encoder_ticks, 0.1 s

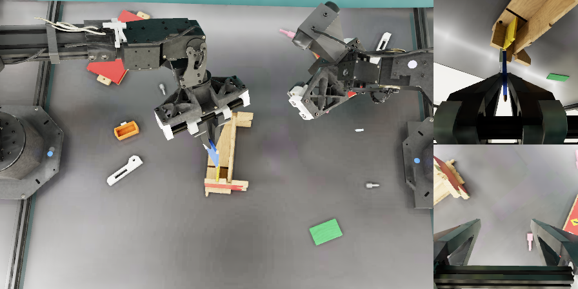R joints -13 -14 37 -18 40 37, 122 -129 150, 30 41 -86, 78 -63 -3, 60. L joints 13 13 4 151 -75 81, 3 42 154, -46 -11 -88, 48 -87 -14, 4. Camera -173 14 812, 25 2 -97, 3 -100 -1
1898,1886,2473,1845,2502,2474,60,2200,2194,2094,3765,1192,2972,4

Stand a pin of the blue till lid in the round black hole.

1899,1888,2470,1845,2506,2472,60,2123,2204,2074,3889,1191,3098,0
